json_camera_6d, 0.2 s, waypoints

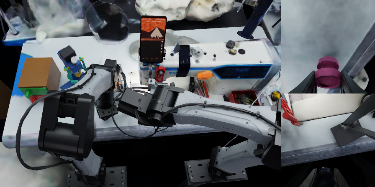R 47 70 720, 3 9 100, 100 8 -4, 20. L -139 81 841, -16 56 82, 42 79 -46, 30. Camera 826, 0 -47 -88
{"right": {"position": [0.047, 0.070, 0.720], "rotation": [0.084, -0.992, 0.090, 0.996, 0.081, -0.039], "gripper": 0.020}, "left": {"position": [-0.139, 0.081, 0.841], "rotation": [0.896, -0.267, 0.355, 0.416, 0.786, -0.457], "gripper": 0.030}}

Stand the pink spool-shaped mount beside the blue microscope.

{"right": {"position": [0.047, 0.070, 0.720], "rotation": [0.085, -0.992, 0.089, 0.996, 0.082, -0.038], "gripper": 0.017}, "left": {"position": [-0.147, 0.079, 0.841], "rotation": [0.886, -0.251, 0.391, 0.416, 0.802, -0.428], "gripper": 0.027}}
